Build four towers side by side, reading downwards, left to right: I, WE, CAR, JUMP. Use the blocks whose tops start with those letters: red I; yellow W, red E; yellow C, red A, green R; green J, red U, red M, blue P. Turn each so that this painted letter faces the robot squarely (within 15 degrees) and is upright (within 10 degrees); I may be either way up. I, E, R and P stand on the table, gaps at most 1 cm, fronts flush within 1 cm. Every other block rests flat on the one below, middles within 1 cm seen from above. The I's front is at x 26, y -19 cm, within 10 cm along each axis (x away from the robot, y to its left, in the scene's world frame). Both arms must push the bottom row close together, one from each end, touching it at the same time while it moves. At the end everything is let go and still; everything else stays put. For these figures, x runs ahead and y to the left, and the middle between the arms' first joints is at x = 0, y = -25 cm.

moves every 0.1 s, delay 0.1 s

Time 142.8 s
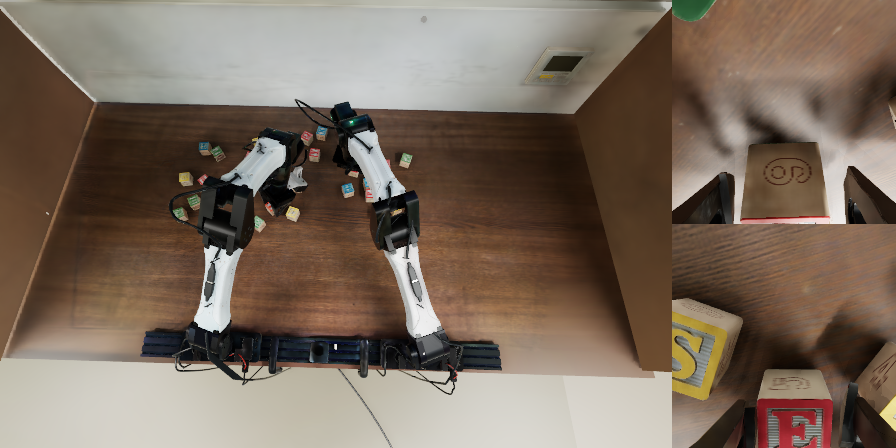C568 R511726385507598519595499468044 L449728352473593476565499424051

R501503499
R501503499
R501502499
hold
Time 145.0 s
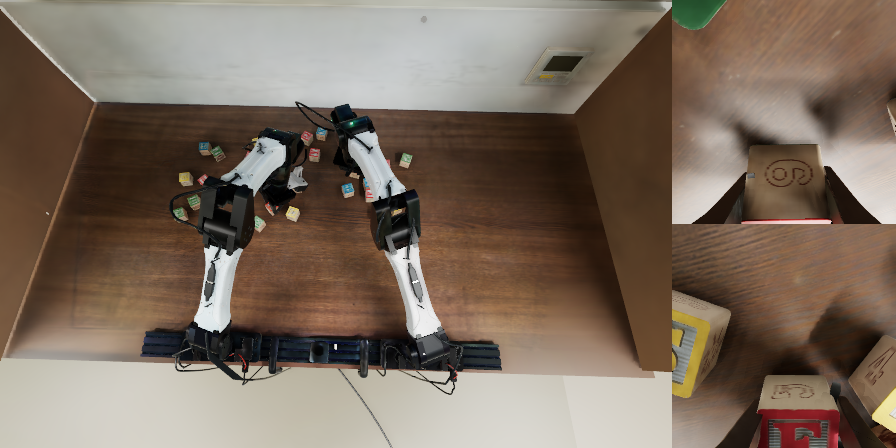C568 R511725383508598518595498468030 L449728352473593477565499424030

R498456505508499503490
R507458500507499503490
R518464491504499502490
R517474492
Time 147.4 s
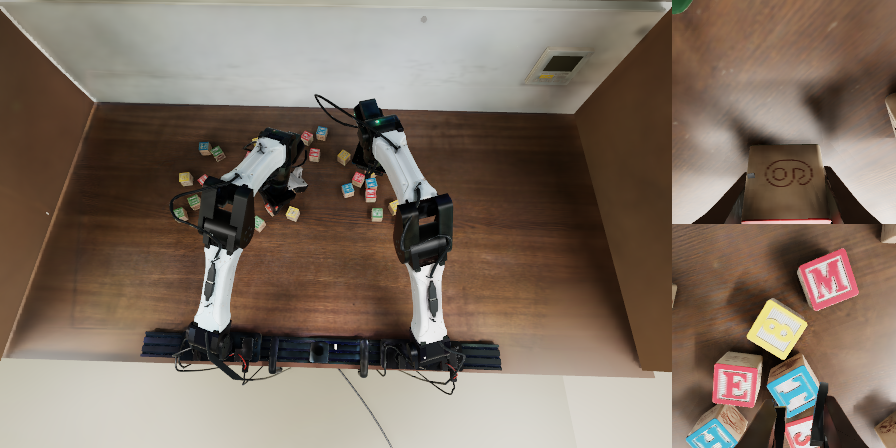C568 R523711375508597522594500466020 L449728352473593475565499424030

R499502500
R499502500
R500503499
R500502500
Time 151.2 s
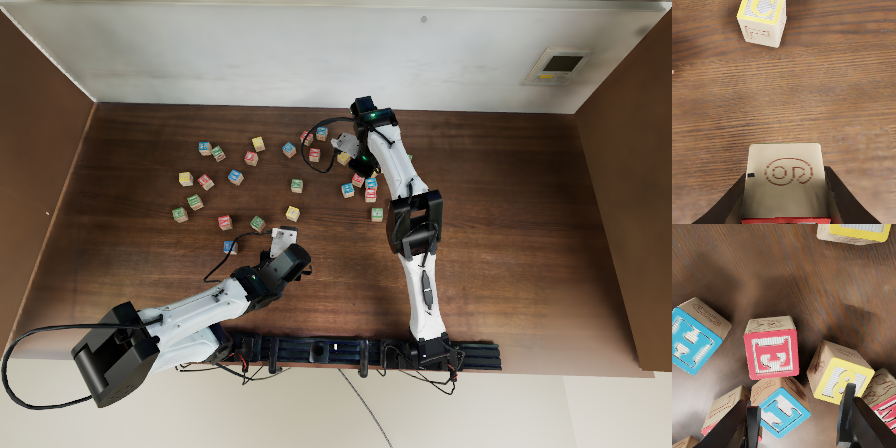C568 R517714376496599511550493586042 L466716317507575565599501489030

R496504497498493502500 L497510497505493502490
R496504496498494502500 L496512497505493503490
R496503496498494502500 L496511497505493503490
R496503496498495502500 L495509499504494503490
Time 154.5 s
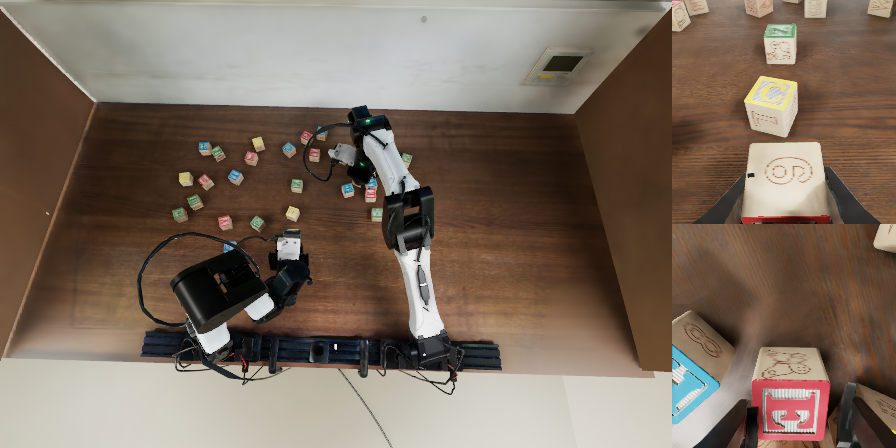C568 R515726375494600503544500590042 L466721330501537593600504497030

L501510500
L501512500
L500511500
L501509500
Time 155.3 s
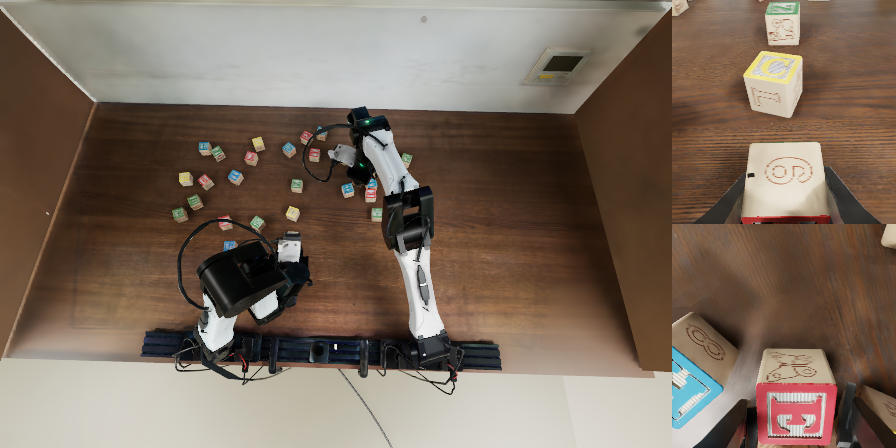C568 R515726375495600503544500590042 L466727330501536593600504498030

L502506501
L502505500
L502503500
L502503500
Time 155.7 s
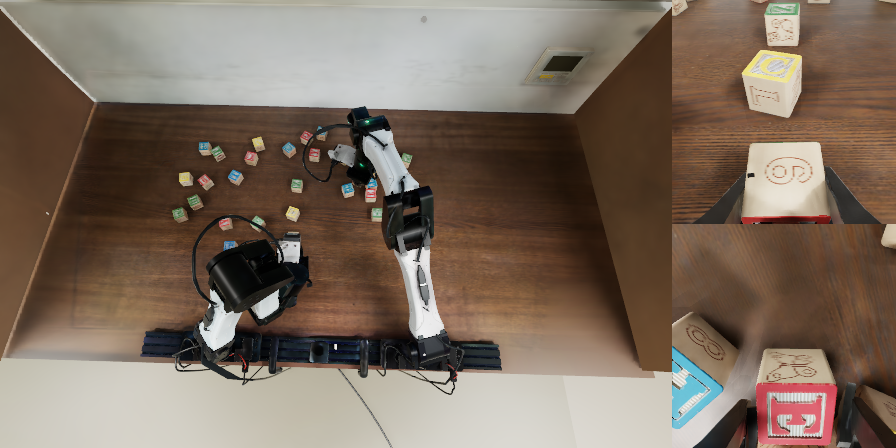C568 R515726375495600503544500590042 L466727330501535594600503498030

L502503500
L502503500
L502503500
L502503500
L502503500
L502503500
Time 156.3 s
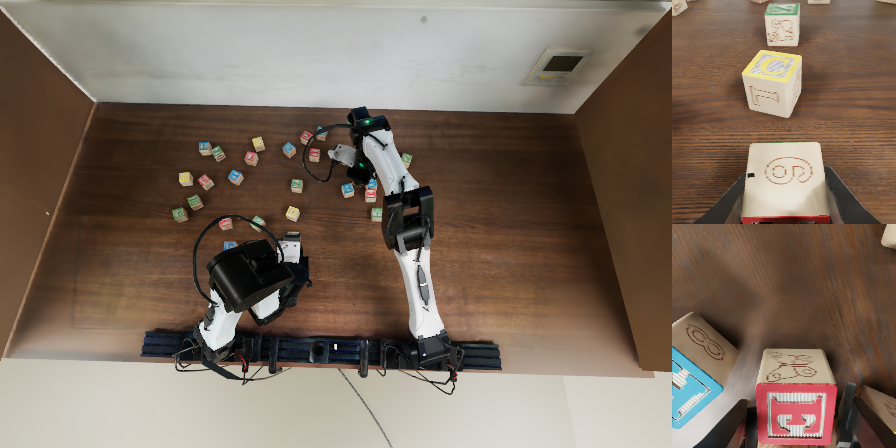C568 R515726375495600503544500590042 L466727330501535594600502498030

L502502500
L501502500
L501502500
L501502500
L501502500
L501502499
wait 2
R501500500500500500478 L501501499500500500515
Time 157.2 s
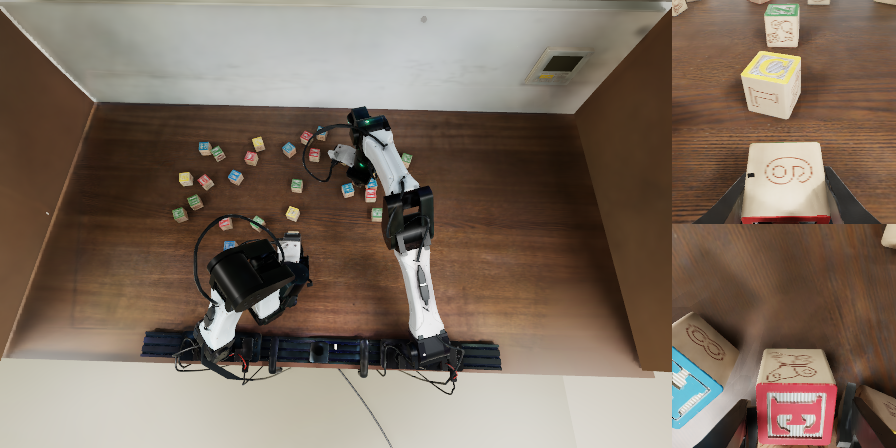C568 R515726375495600503544500590042 L466727331501535594600502498030

R501500500500500500478 L501501499500500500515
R500500500500500500489 L500499500500500499510
R500500500500500500491 L501498500
R501500500500500500491 L501498500
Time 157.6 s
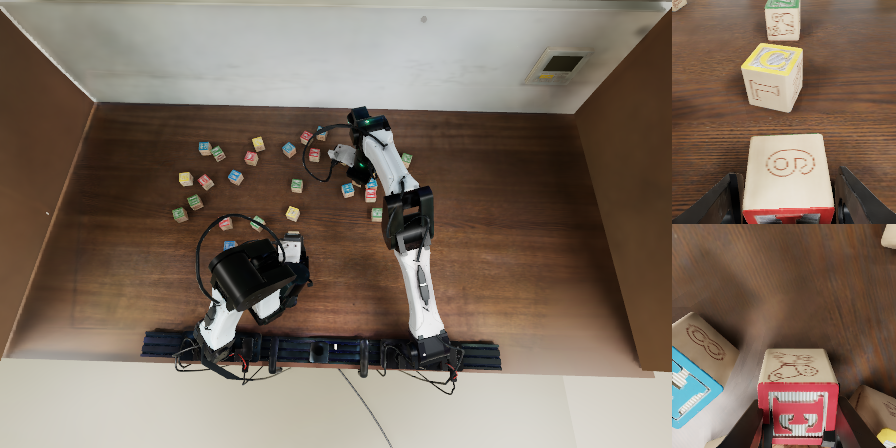C568 R515726375494600503544500590030 L465728330501536593600504498044

R501500500500500500491 L502498500
R501490500501500500490 L502498500
R501480499502500501490 L501498500
R501466500505500502490 L501498500
R500451501508500502490 L501498500
R500450502508500502490 L501498500
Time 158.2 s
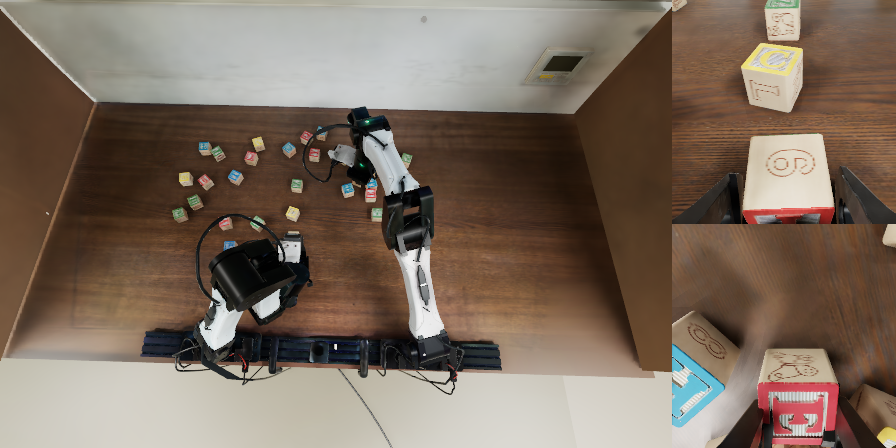C568 R515725374495600503544500590030 L466728330501536593600503498044

R512447497508500502490 L501498500
R523449491507499502490 L501498500
R521456491505498502490 L500498500
R529461493506498502490 L500490500
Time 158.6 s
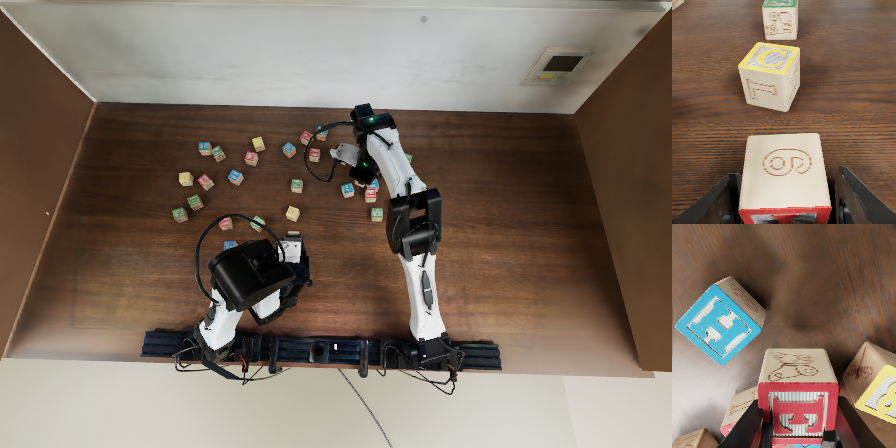C568 R518716371494600504544499590029 L466728330502536593600503497044

R535469488505497501490 L500482500500500501500
R537472484504496501490 L499475501
R539472484505495501490 L499468503504498498500
R539472485506494502490 L497468502505497497500
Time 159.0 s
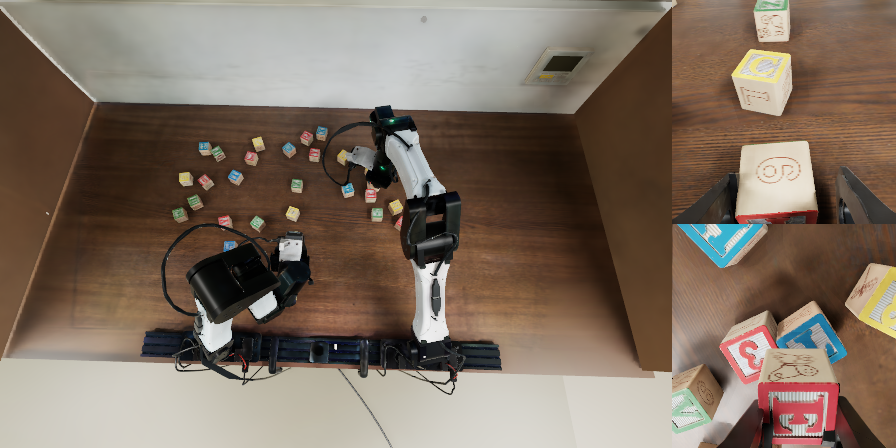C568 R529714365495600502542500591029 L467724330503540592600505494044

R538474484505494502490 L497469502505497497500
R538478483505494501490 L496466500505497497500
R537481483505494502490 L496464498504497498500
R535482482505493502490 L497460498505496497500
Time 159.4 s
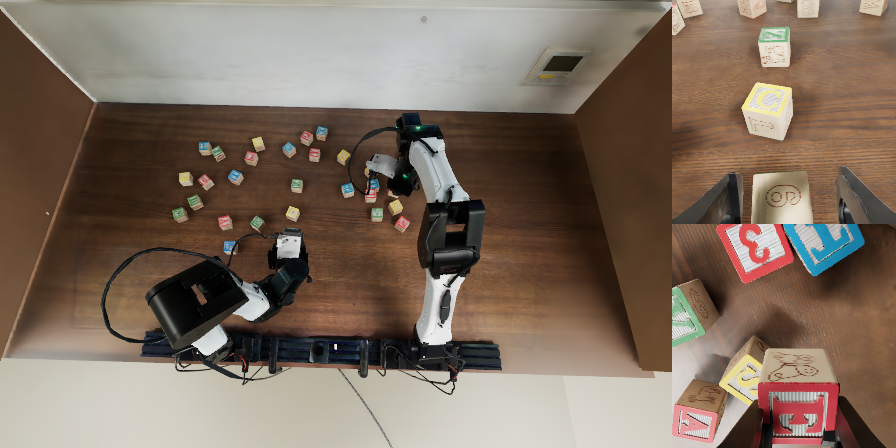C568 R542714357495600502539500592029 L466716329503540591600505494044

R535485483505493502490 L495468500504496496500
R534487483505493502490 L494474502502496495500
R533489484505493502490 L493479503501495496500
R532494484505493501490 L493480504499496495500
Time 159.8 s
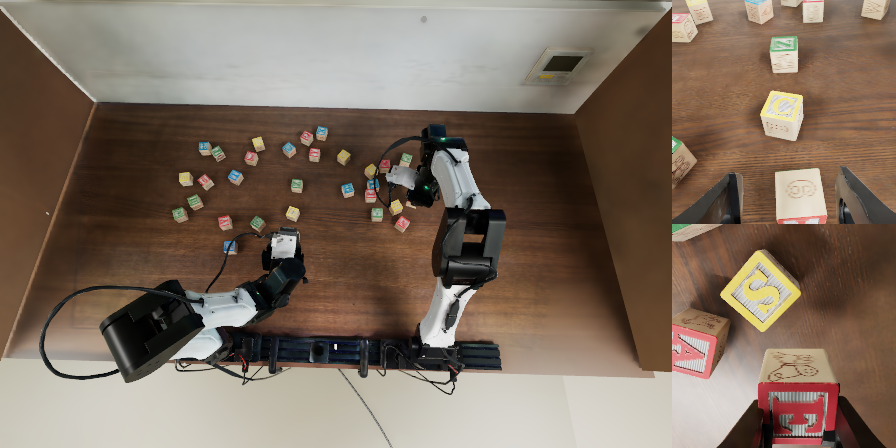C568 R555716350495600500536501593029 L464712326503544590599507493044

R531499485505493501490 L492480506498496494500
R525499487504494501490 L494480507499496493500
R519503491504494501490 L494480507497496493500
R513506496505494501490 L492482506493496494500
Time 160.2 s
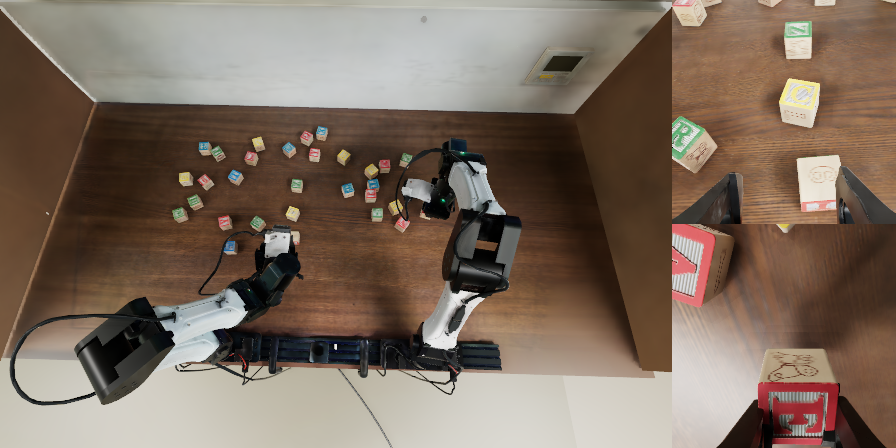C568 R564722345495600500532502595029 L460712325501553585600507494044

R507507498503495501490 L490481507492496494500
R504508500500497502490 L492480508492497493500
R502503502 L492482508491498493500
R502502501 L492483508491498493500
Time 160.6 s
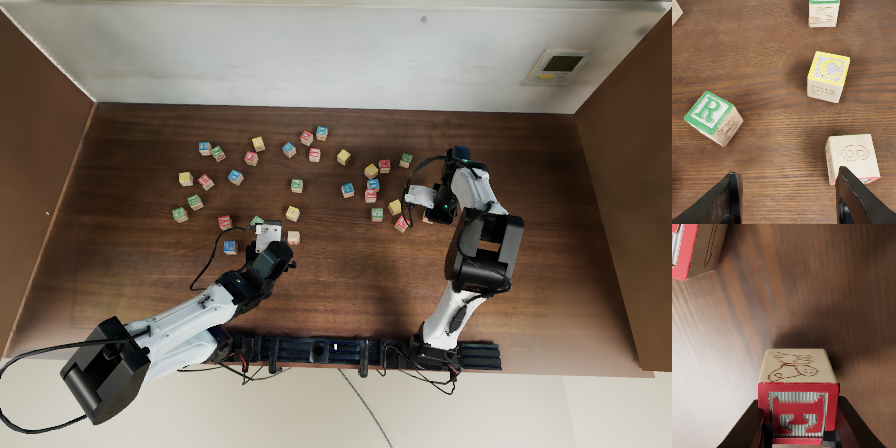C568 R565726344495600500529502596030 L453711324498567574600507496044

R502498503 L493484508491498494500
R502498503 L493485508491499495500
R502498503 L492485509491500496512
R502498503 L491486509490501497512
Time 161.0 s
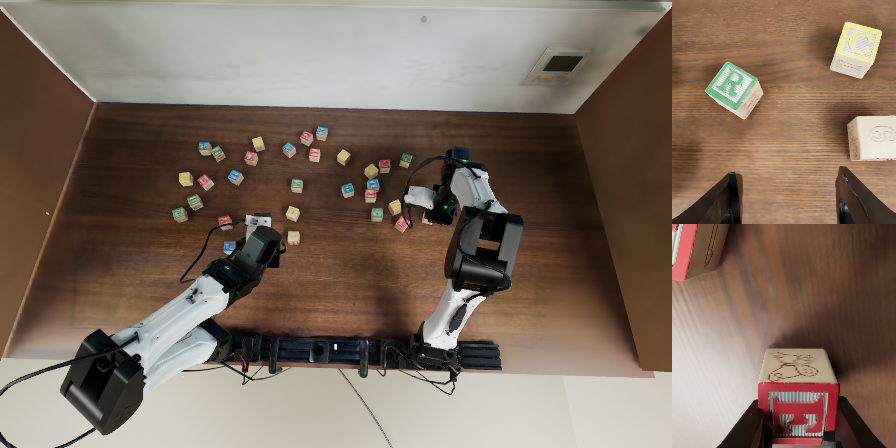C568 R565726344495600500528502596030 L448711323498580560600503499050

R502498503501500501527 L491488509490501498506
R502498503501500501527 L491491509489502498500
R501485503504500500517 L490493509489502499500
R500471504507500499500 L489493510490502499500
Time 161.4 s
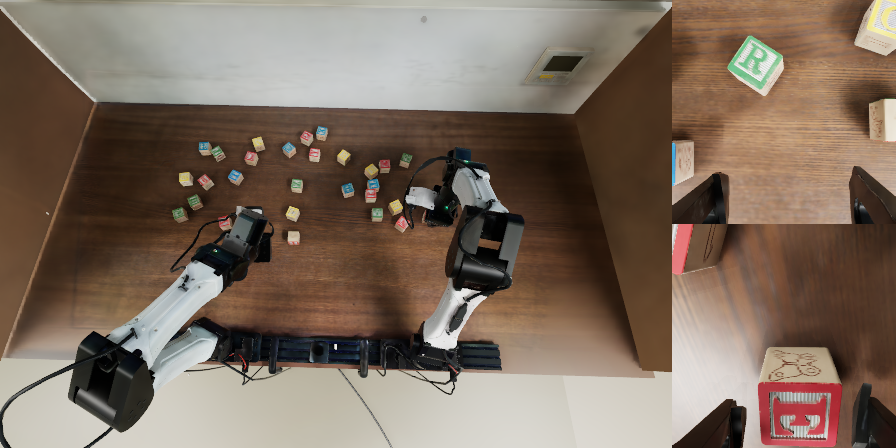C568 R565727343494600499528503596055 L444710322499590544600501500056

R499457504511500499500 L488494510490503500500
R500443506514500498500 L487494510490503500500
R497455504506499499500 L487495511489503500500
R496475503497499500500 L487495512490503500500
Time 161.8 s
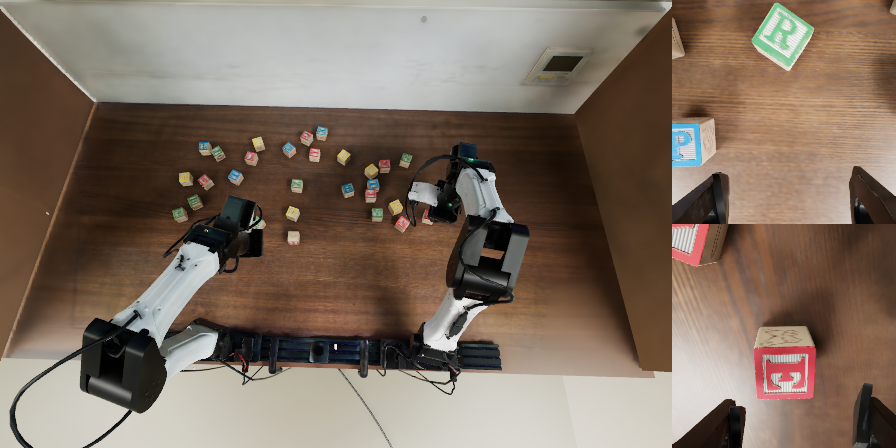C568 R566716344495600506528496596055 L439711321499596527600501501056

R495492505491499500500 L486496512490503500500
R493502506488499500500 L485497511490503501500
R495503504488517499500 L484499511489503501500
R495499505491535497500 L484500512489503501500
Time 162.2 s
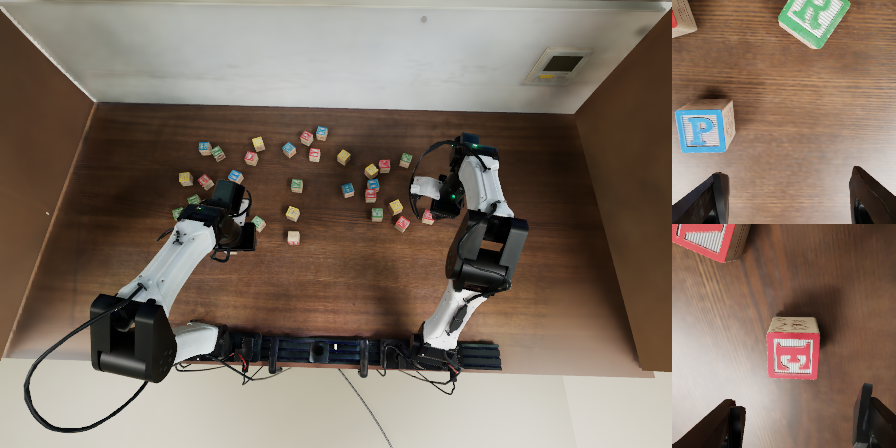C568 R565716344492599492530510595055 L434712321500600509600500501056

R497495504492550493500 L483501512489503501500
R498494503491557492500 L483501512490503501500
R497495502490561490500 L482502511490503501500
R498496502490562489500 L482504511489503501500
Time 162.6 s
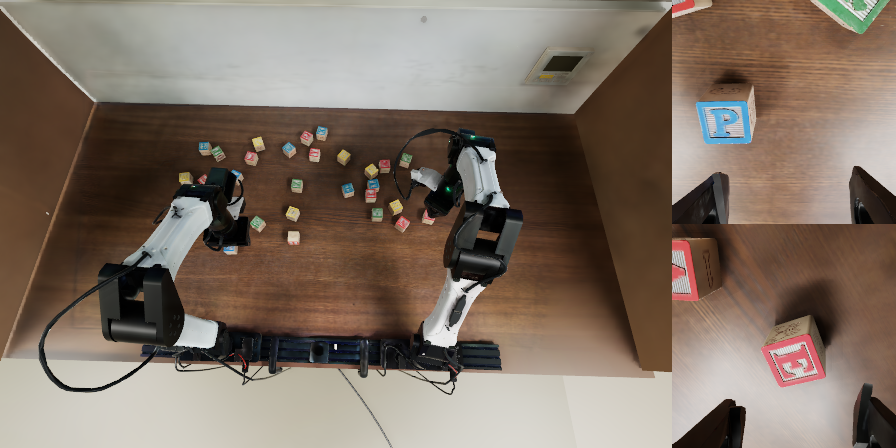C568 R565715344491599486572516567055 L430713321501600491600499501056

R497496502493545490500 L486503511494503502500
R498496502493542490500 L488504511496503502500
R497496502493540490500 L488503509496503502500
R498496503494540490500 L487505510496503502500
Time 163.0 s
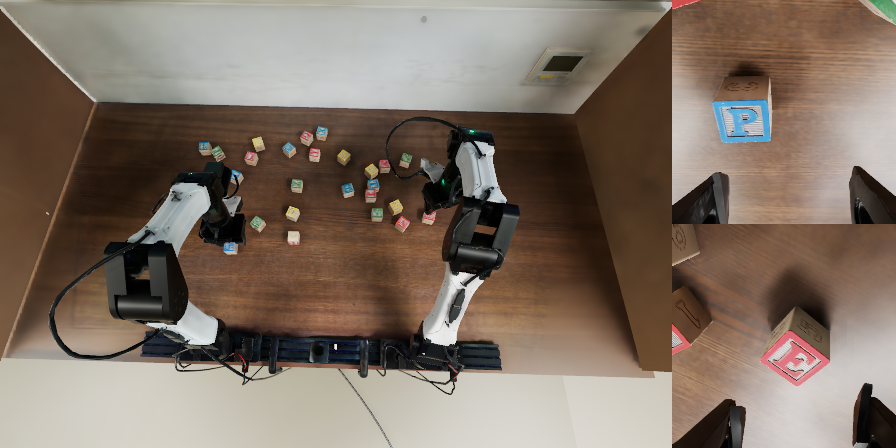C568 R565715345490598480595515527055 L427714321501598480600499500056

R497496502494538489500 L487506510496502502500
R497496501494537489500 L488506509497502502500
R497496502494536489500 L488507509497502502500
R497496502494531490500 L489506509498503502500
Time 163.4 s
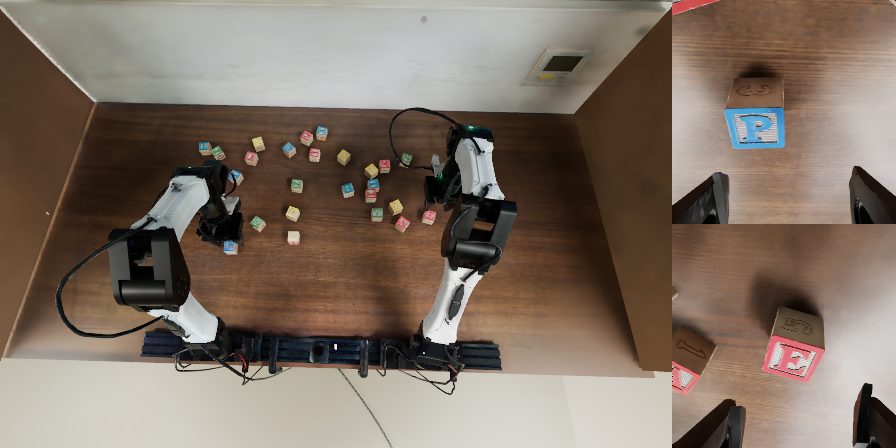C568 R564715345490597477599508490055 L425716321502596473600499501056

R498496502496521492500 L490504509500503503500
R497497502499512494500 L491501509501502503500
R497496501500506495500 L492500509502502503500
R497496501500503496500 L492501509502502503500
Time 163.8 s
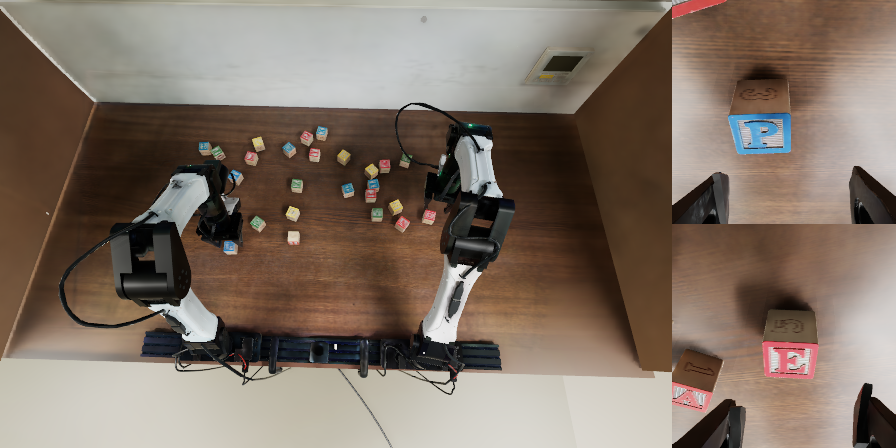C568 R564715345489596475596503473055 L425717321502596471600498500056

R498496501500501497500 L492501508502502503500
R498496501500500497500 L492501508502502503500
R499496501 L493501507502502503500
R500496501 L494501505502502503500
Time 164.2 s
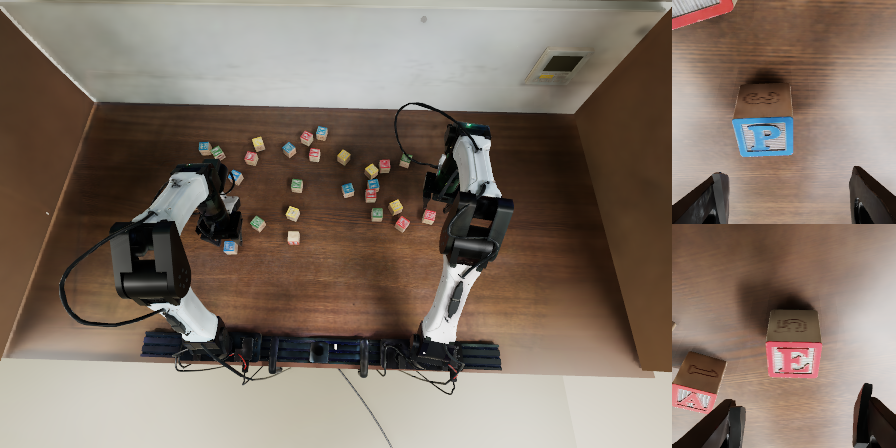C568 R563715345491596475596502472055 L424717322501596472600498499056

R501497501 L496501504
R501498500 L497501503
L498501502
L499500501
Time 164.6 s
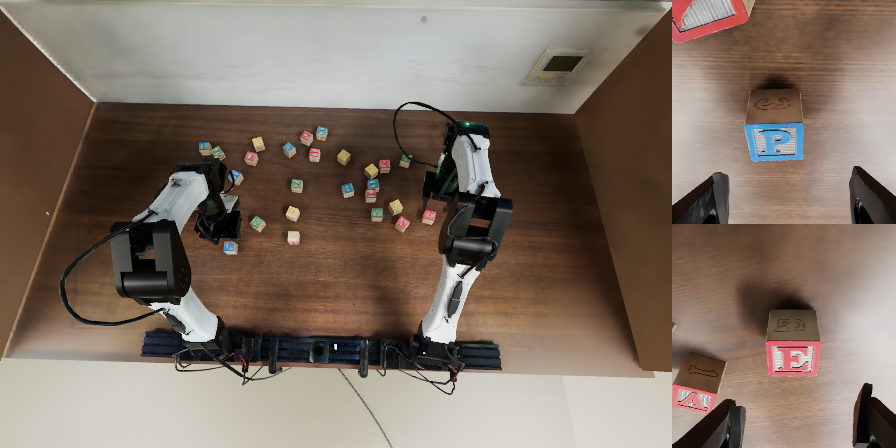C568 R564715345492596475596500472055 L423717323499596473600501498056

hold
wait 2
L498508499498498499500
L497515499496497499500
L497515498495498499500
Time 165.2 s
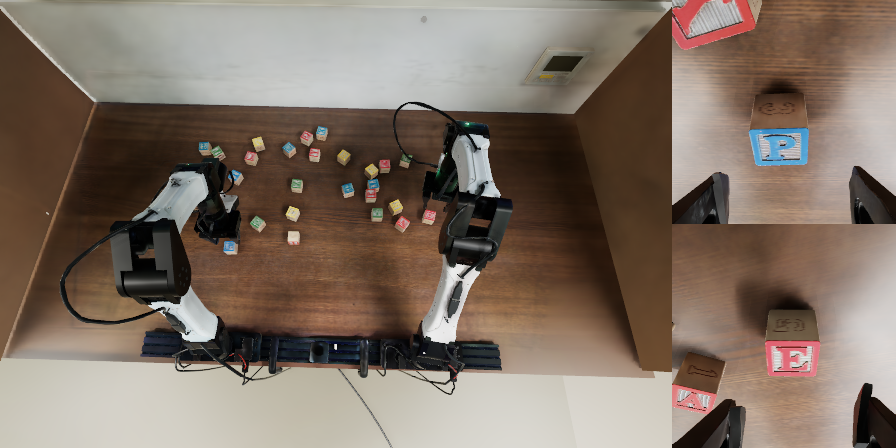C568 R564715345492596475596500472055 L422719323499596472600501499056

L500514497495499499500
L501512498497499499500
L501512499497499499500
L502509498497499499500
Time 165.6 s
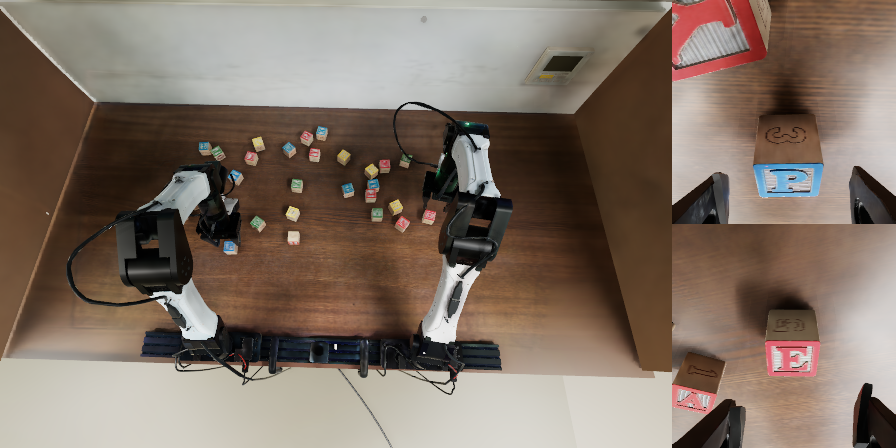C568 R564715345492596475596500472055 L421724323499595468600501500056

L502509497497500499500
L502508498
L502509498497500499500
L502508497497500499500
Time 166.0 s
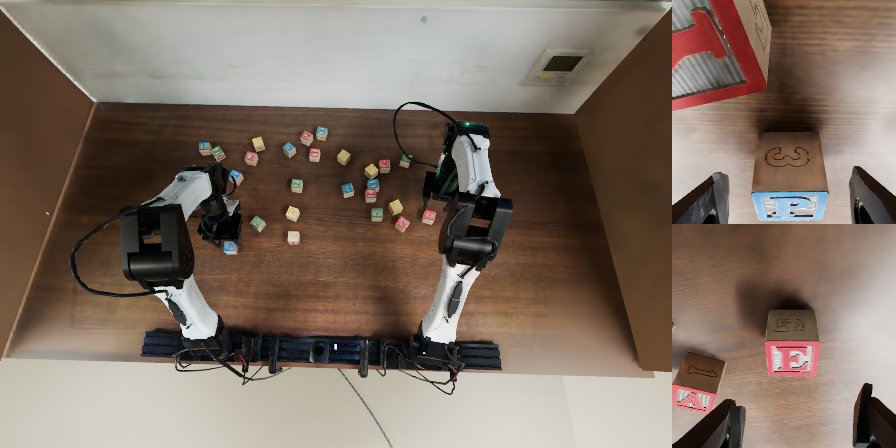C568 R564715345492596475596500472055 L421726323500594467600501500056

L502508497
L502504498
L502502497
L502502496
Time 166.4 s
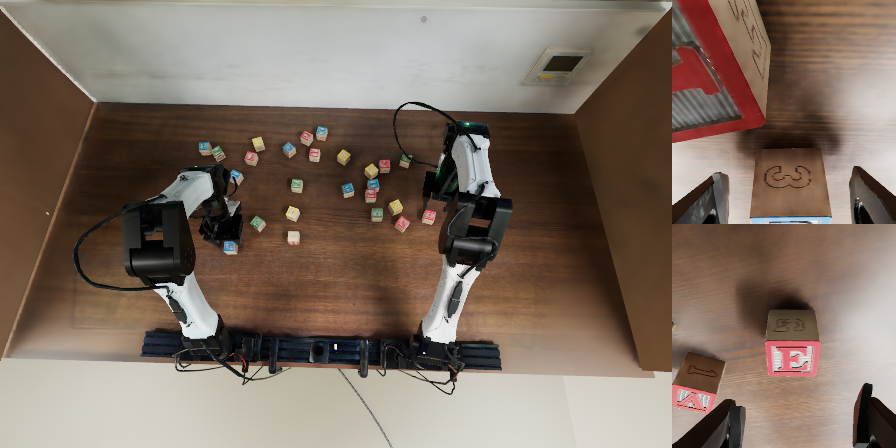C568 R564715345492596475596500472055 L421728323500594466600500500056

L502502496
L502502496
L502502496
L502502496
L502502496
L501501497
L501501497
L501501497
L501501497
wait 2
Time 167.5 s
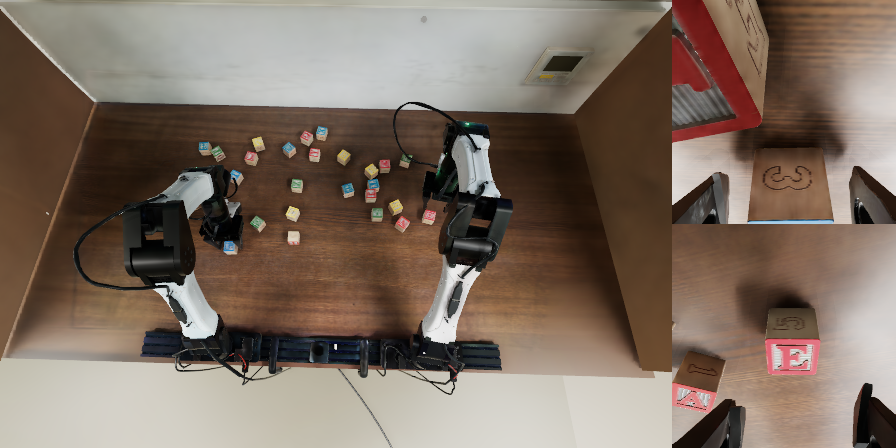C568 R564715345492596475596500472055 L421728323500594465600500500056

hold
hold
L501500500499500500464
L501500500499500500464
L500499500500499500484
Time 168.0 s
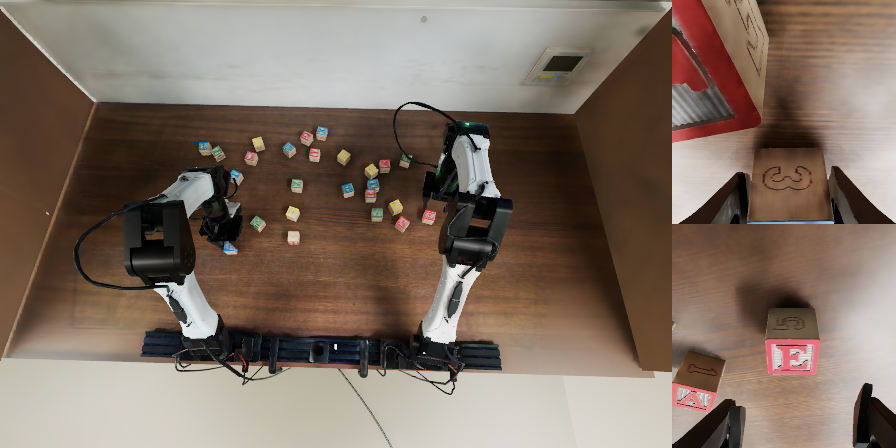C568 R564715345492596475596500472055 L421728322500593464600500500030

L500499501500499500491
L500499501500500500491
L501499501500500500491
L500489501502499500490
L500479501504499500490
L500464504510500501490
